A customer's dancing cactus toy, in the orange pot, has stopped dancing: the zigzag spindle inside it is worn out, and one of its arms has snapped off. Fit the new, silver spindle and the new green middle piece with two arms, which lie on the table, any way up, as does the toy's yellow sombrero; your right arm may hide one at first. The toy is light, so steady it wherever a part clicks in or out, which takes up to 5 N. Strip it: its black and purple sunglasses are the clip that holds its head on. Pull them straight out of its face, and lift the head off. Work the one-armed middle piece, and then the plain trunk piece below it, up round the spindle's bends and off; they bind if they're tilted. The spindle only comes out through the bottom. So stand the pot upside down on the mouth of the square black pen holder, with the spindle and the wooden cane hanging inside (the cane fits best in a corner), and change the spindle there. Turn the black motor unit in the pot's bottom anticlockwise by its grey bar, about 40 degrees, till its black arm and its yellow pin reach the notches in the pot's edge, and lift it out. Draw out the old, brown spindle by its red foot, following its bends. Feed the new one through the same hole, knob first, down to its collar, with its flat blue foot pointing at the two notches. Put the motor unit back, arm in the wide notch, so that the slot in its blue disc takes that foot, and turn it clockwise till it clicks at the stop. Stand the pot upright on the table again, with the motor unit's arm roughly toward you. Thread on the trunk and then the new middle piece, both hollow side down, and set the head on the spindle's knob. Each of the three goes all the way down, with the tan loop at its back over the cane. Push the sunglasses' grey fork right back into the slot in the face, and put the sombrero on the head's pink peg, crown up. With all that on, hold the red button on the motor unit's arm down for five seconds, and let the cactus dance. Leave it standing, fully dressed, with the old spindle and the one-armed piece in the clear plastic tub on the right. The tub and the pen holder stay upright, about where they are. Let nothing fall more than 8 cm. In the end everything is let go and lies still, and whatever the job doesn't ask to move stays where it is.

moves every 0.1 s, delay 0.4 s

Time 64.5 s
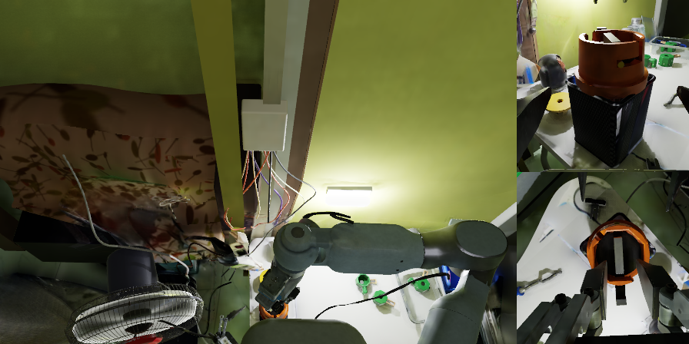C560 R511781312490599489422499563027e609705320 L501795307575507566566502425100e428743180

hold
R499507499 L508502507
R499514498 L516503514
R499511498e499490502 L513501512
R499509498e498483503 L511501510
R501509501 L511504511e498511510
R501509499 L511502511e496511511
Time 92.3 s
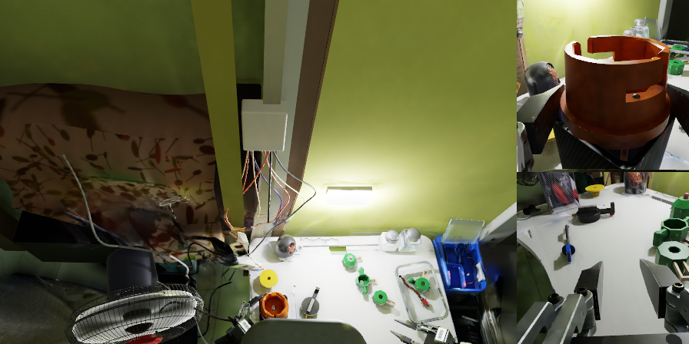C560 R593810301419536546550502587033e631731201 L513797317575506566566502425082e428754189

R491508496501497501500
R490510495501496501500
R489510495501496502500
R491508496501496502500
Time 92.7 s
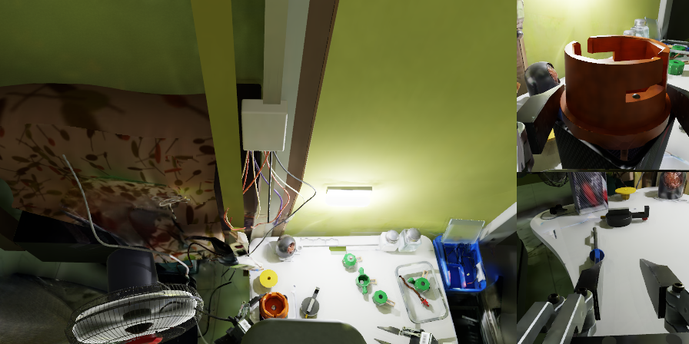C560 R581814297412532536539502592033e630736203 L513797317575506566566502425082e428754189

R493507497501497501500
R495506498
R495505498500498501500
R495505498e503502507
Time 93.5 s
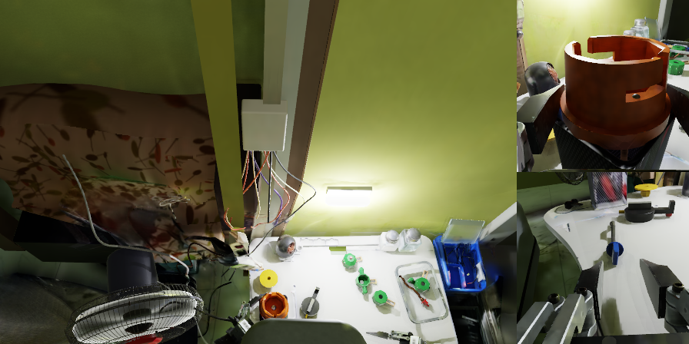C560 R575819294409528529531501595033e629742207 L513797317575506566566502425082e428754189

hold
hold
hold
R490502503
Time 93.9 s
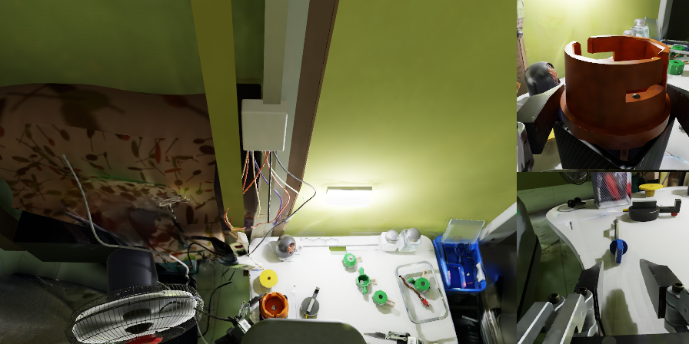C560 R575820294408527528529500596033e629742209 L513797317575506566566502425082e428754189

R480505506
R478504507
R482503506
R487502505500501500500
R490502503
R494501501
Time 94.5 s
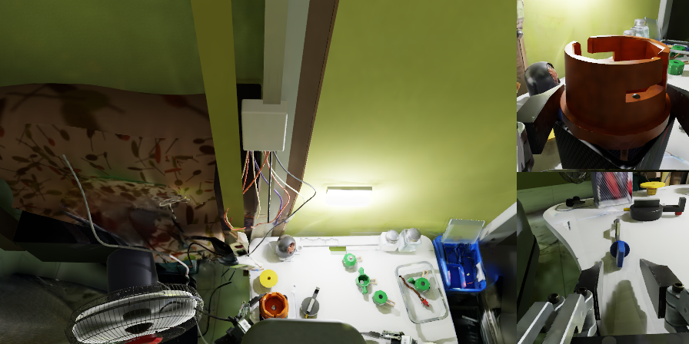C560 R569822295408527528529501596033e628744208 L513797317575506566566502425082e428754189

R497501500
hold
hold
R499500501500500500466
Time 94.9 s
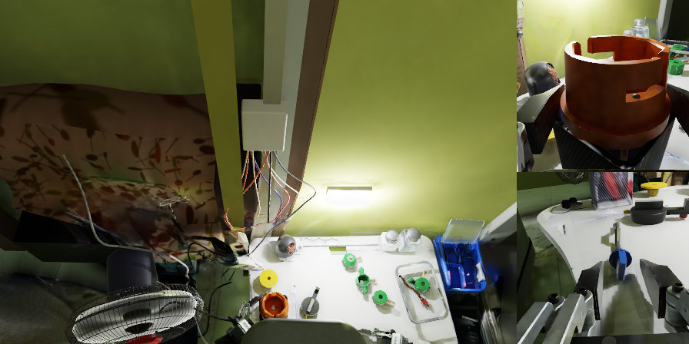C560 R565823296408527529530501595033e626746208 L513797317575506566566502425082e428754189

R499500501500500500467
R500500500500500500478
R500500500500500500495
R500500500500500500495
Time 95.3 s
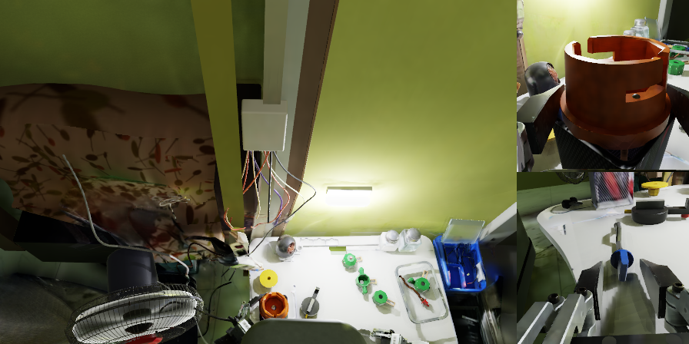C560 R565823296408527529530501595028e626746208 L513797317575506566566502425082e428754189

R500500500500500500495
R500486500
R500472500
R501478500
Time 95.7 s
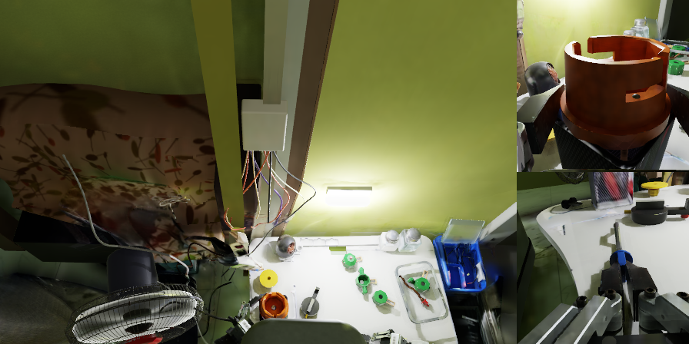C560 R565823296408527529530500595006e626745208 L513797317575506566566502425082e428754189

R499492500
hold
hold
hold
R495489502504497494495
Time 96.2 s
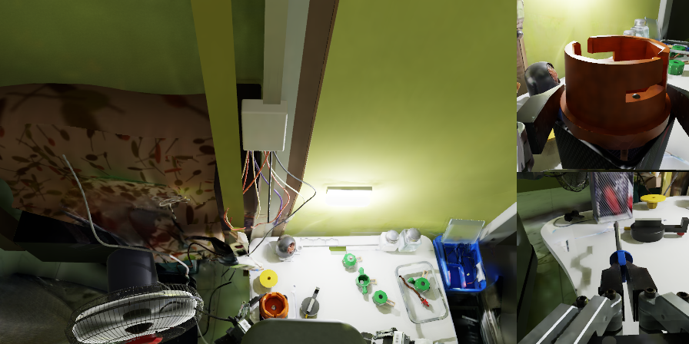C560 R565816296408527529530500595006e629741206 L513797317575506566566502425082e428754189

R490478505508493488495
R487469507510491486495
R485468506510491486495e504485492
R485469505510491486495e502488492
R485468507511491486495
R485469506511490486495
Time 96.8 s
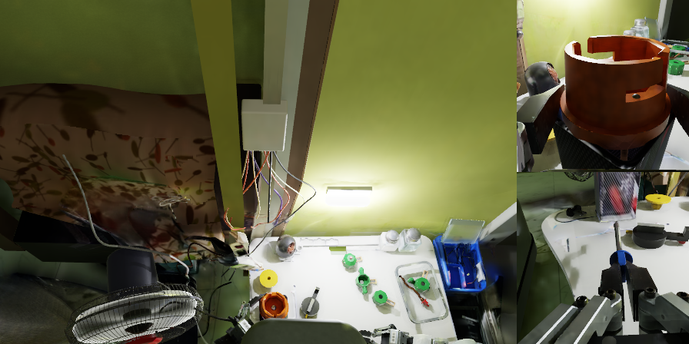C560 R563812298410536526524491597006e631737205 L513797317575506566566502425082e428754189

R485469506511490486495
R485469506510490486495
R485469505509490487495
R485470504509489487495
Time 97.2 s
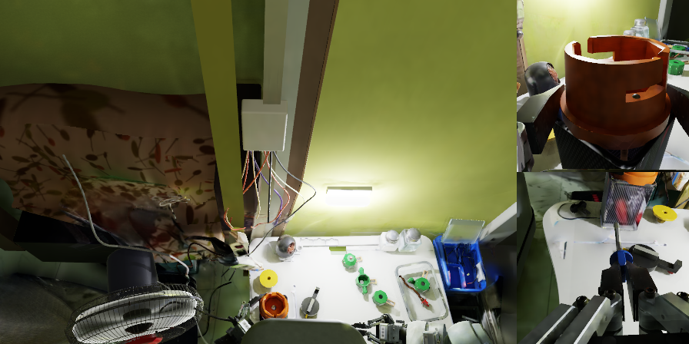C560 R558801300417551521508474596006e633731203 L513797317575506566566502425082e428754189

R486471505509488487495
R486470506508486487495
R486471506507486487495
R486472505506485487495
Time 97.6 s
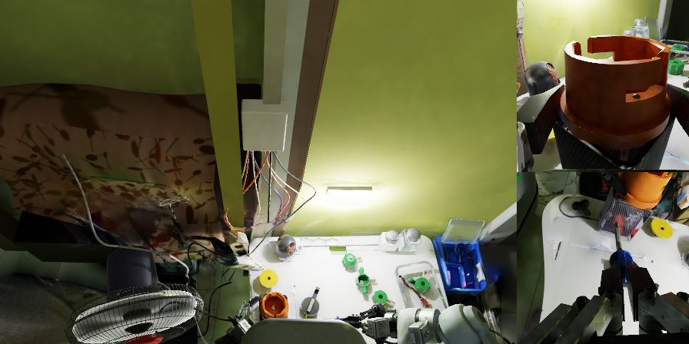C560 R552788302427566517486461591006e638725209 L513797317575506566566502425082e428754189

R486473504506485488495
R488473506506485487495
R489473505505485487495
R491477505505484486495
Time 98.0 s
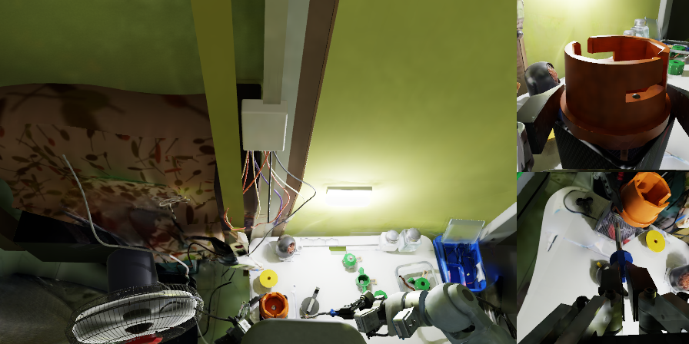C560 R546777304438577511462457582006e646712226 L513797317575506566566502425082e428754189

R489478506505484487495
R485482508504484488495
R483485511504484489495
R481489512503484489495
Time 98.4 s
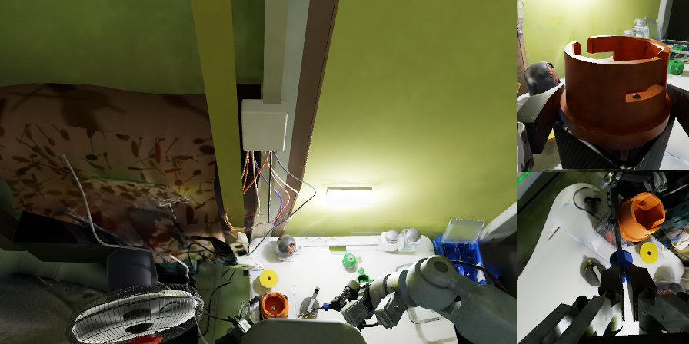C560 R541766307450587505438460568006e648680253 L513797317575506566566502425082e428754189

R478492513502484489495
R476496514500483490495
R474499515499483491495
R473501516499484491495
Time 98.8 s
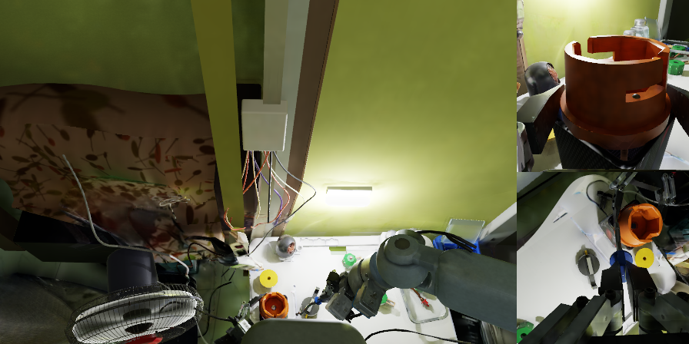C560 R535760309463593500421468552006e635654272 L513797317575506566566502425082e428754189

R472501516499483491495
R472501516499483491495
R471501517500484491495
R475504512503486492495
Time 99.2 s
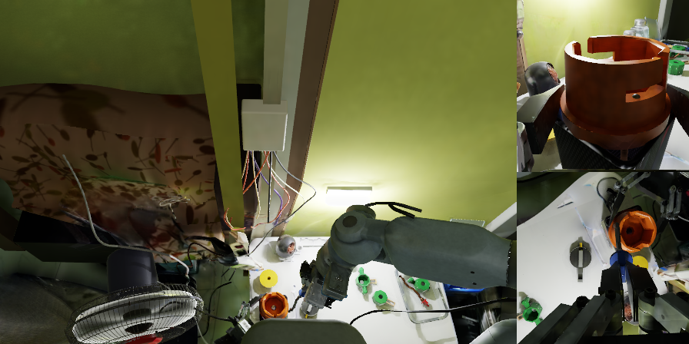C560 R524759314480598492406483528006e611641293 L513797317575506566566502425082e428754189

R479507507505489494495
R489513497510494496495e484503510
R495516492513498499495e496504505
R498516483509498500495
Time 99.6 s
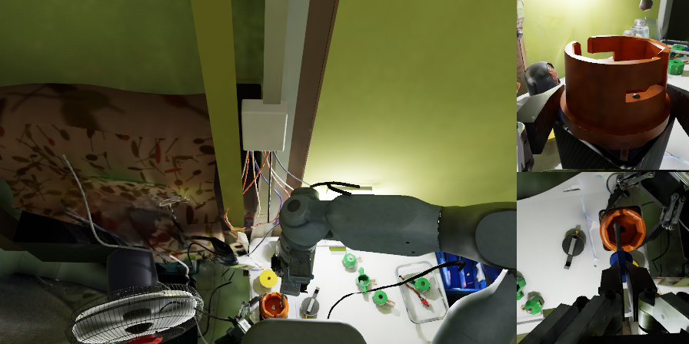C560 R514761319495599490400495505006e591638305 L513797317575506566566502425082e428754189

R501513486508498499495
R501509490507499500495
R501507492505499500495e503510508
R500506494505499499495e505514511
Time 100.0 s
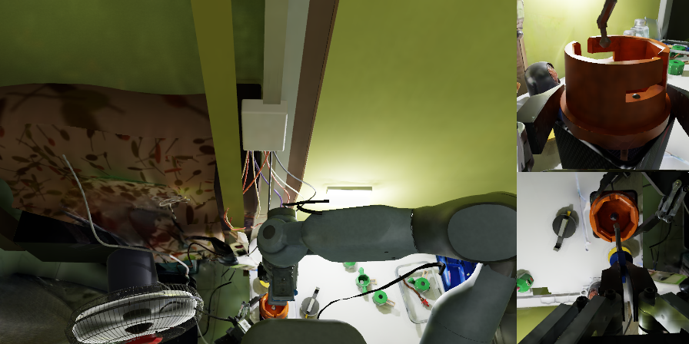C560 R511766318498600504400498500006e584639308 L513797317575506566566502425082e428754189

R499506493503500500495
R499505493503499500495
R500505495504499500495
R500505495504499500495e500510508
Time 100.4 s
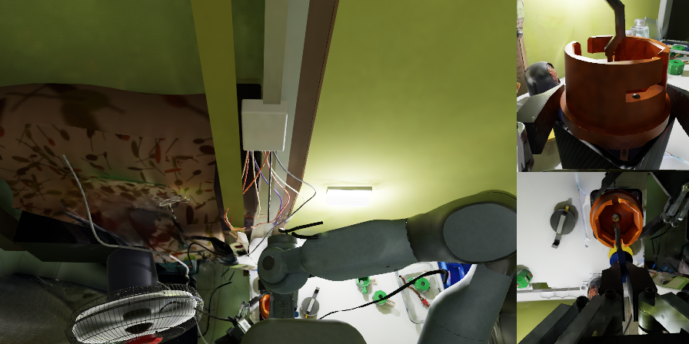C560 R511769315498599514400498499006e582639309 L513797317575506566566502425082e428754189

R500503497e503511508
R499502496
hold
hold
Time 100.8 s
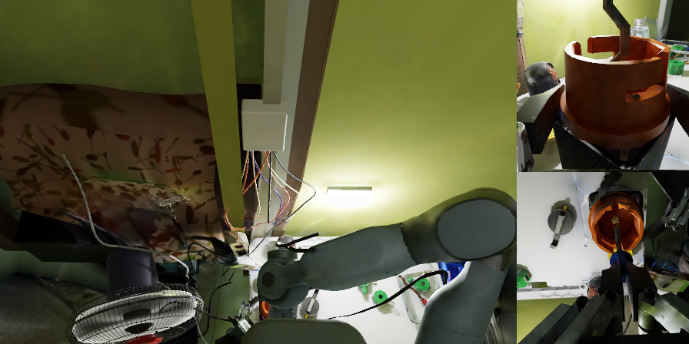C560 R511772314498598520400498499006e582641311 L513797317575506566566502425082e428754189

hold
R500502500
R500505500
R500507500
R500505500e506515509
R500505500e508518511
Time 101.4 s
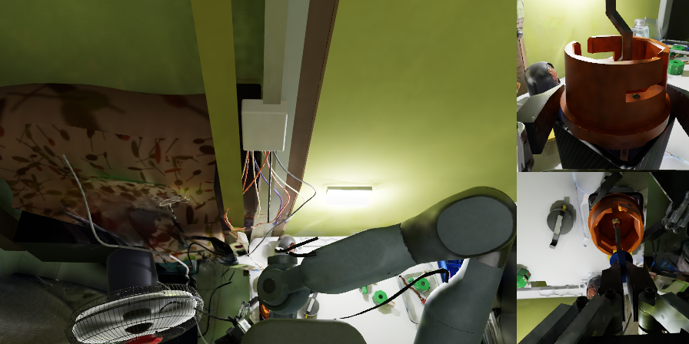C560 R511772313498598520400498498006e582644313 L513797317575506566566502425082e428754189

R499506498
R499506499
R500504500
R500505500e504514507
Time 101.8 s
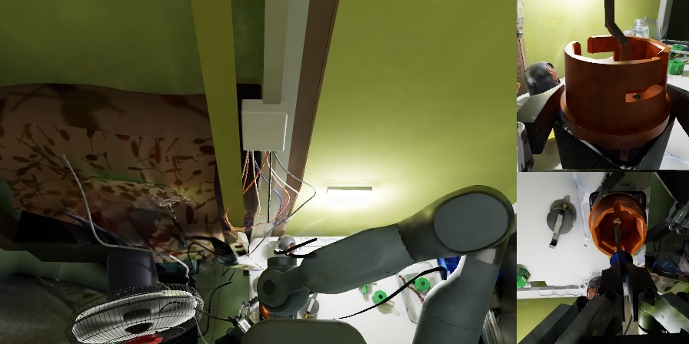C560 R511775313498598521400498498006e582647315 L513797317575506566566502425082e428754189

R500506500e506517509
R499507498
R499504499
R500504502
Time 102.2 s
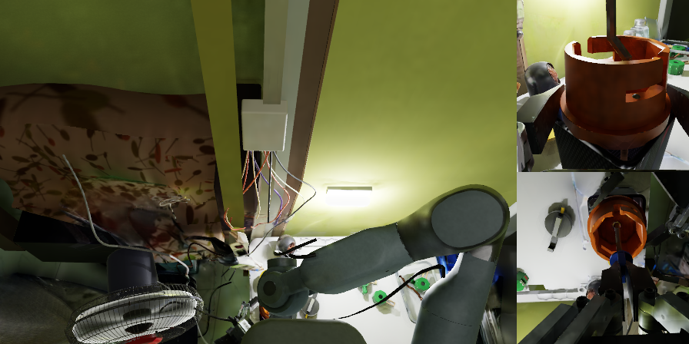C560 R511776313498598521400498498006e583651317 L513797317575506566566502425082e428754189

R500505504e504513506
R500506504e506516507
R499506503
R499505505
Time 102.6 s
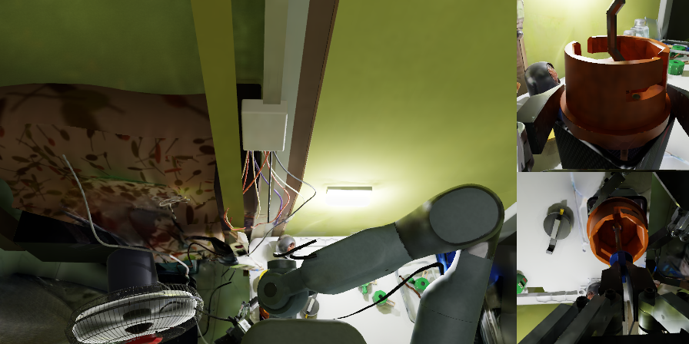C560 R511778313498598520400498498006e584655320 L513797317575506566566502425082e428754189

R500505505
R499503503e504511504
R499504501e504513505
R499506500501500500495
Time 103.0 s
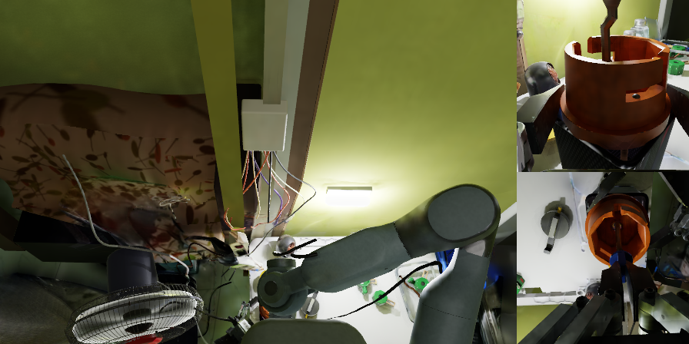C560 R511781314498598520400498498006e586660321 L513797317575506566566502425082e428754189

R500507500
R501505498
R500504498501500500495e503512504
R500506498e502514505
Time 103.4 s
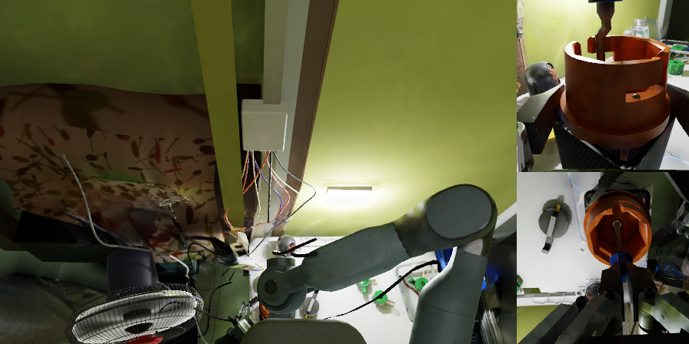C560 R511782315498598521400498498006e586663323 L513797317575506566566502425082e428754189

R500507496501500501495
R500504498
R500504495
R500505495e501512504
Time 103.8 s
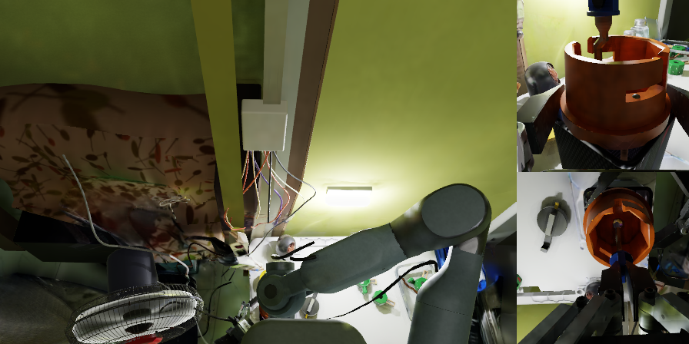C560 R511784315498597523400499498006e585665324 L513797317575506566566502425082e428754189

R501506494e502515505
R500503495
R499503496
R500504496
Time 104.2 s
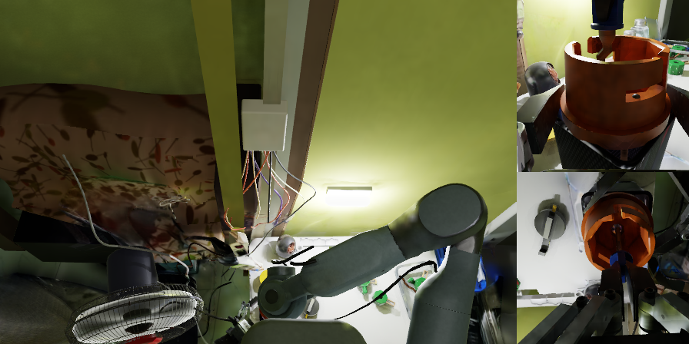C560 R511786314497597524400498498006e585668325 L513797317575506566566502425082e428754189

R500505494e500512503
R500504496e502512503
R500504497498500500495
R500505500
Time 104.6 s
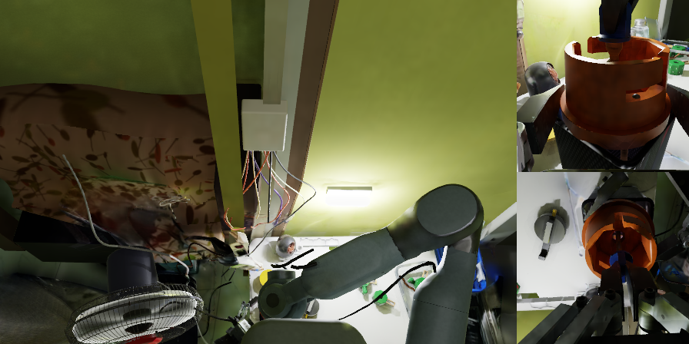C560 R511787313497597524400498498006e586671326 L513797317575506566566502425082e428754189

R500507501
R500505500
R500505500499500500495
R500506500e503512502
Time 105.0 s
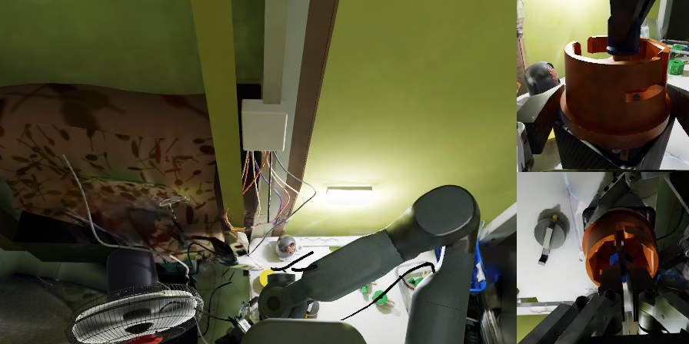C560 R511789311497597523400498498006e586675327 L513797317575506566566502425082e428754189

R500507500498500500495e504514502
R500505499
R499504502
R500506502
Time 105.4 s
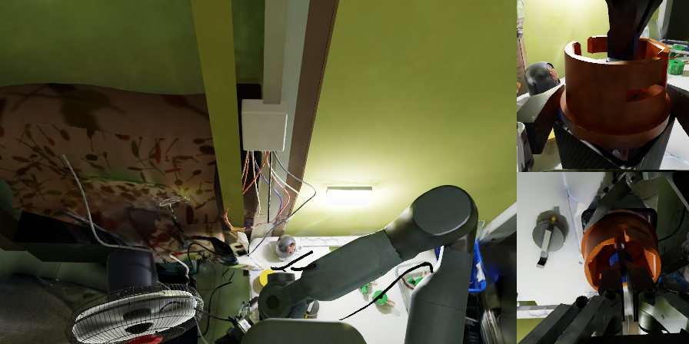C560 R511791311497597522400498498006e586676327 L513797317575506566566502425082e428754189

R500507502
R500507502
R499506502
R500506503e502511501
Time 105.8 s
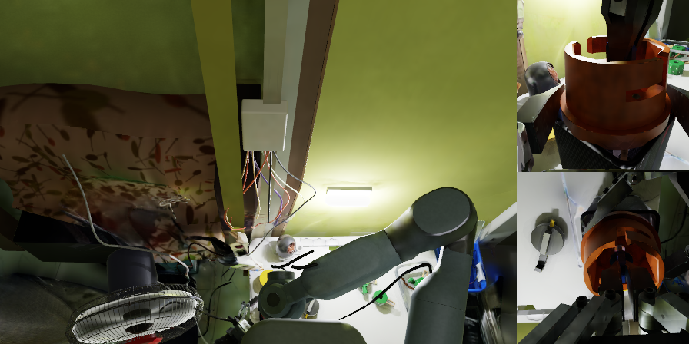C560 R511793312497598521400498498006e587680328 L513797317575506566566502425082e428754189

R500507502e502512501
R500507500
R500507500
R500505499
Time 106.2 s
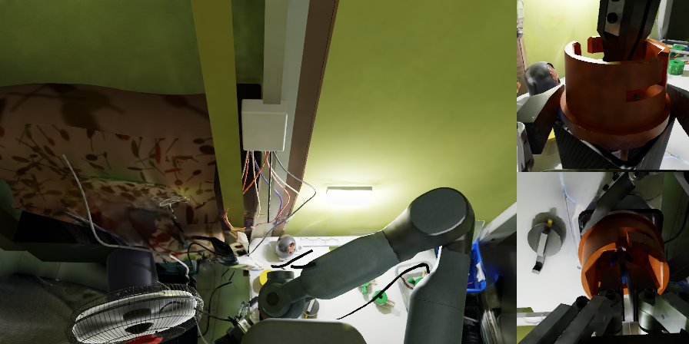C560 R511795312497598521400498498006e587681328 L513797317575506566566502425082e428754189

R500503499
hold
hold
hold
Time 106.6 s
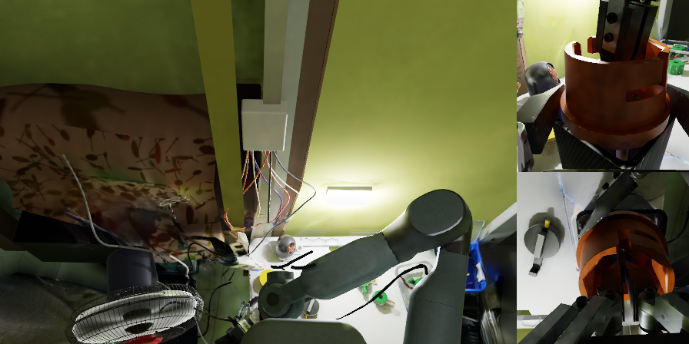C560 R511798313498598520400498498006e587684328 L513797317575506566566502425082e428754189

R500500500499500500514
R500500500499500500512
R500500501500500500510
hold
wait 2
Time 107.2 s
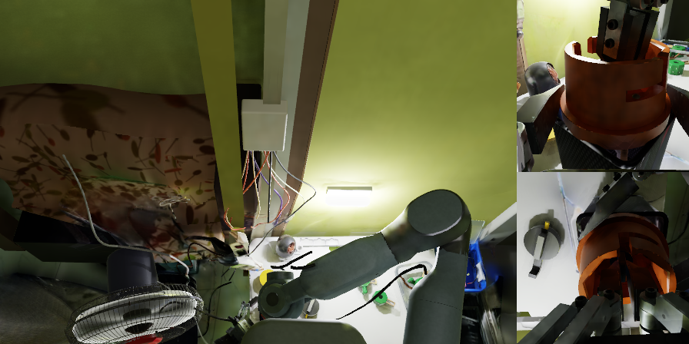C560 R511798313498598520400498498015e587684328 L513797317575506566566502425082e428754189

hold
R500483499
R500467498
R511465502498503501500
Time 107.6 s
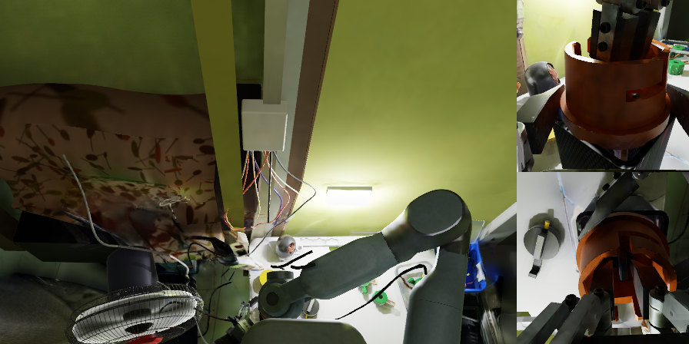C560 R511798313498598520400498498017e588683328 L513797317575506566566502425082e428754189

R524472505495507502500
R532485509494510502509
R534494509494510503509e544489474
R533499507494509502507e538490474
R532507509493510501500
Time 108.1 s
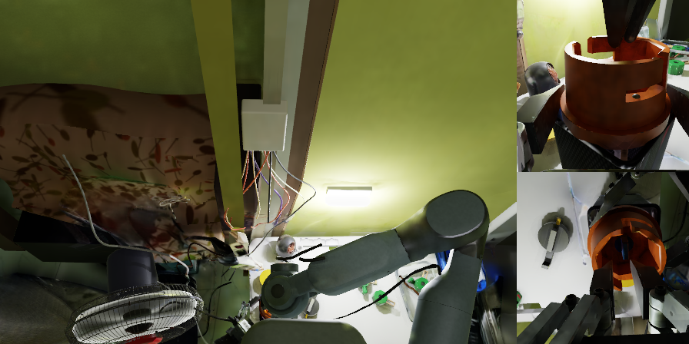C560 R514788312498599517400497502017e594679325 L513797317575506566566502425082e428754189

R529517508492512502500
R522515506494510501500
R514521502494508500500
R510529502493509501500
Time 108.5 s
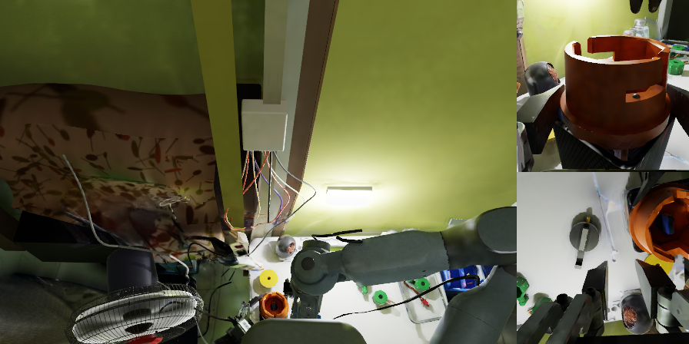C560 R527785316496600508401495516025e612676315 L513797317575506566566502425082e428754189

R512532501493509500500
R508519501496506500500
R505515501496504500500
R505515501496505500500
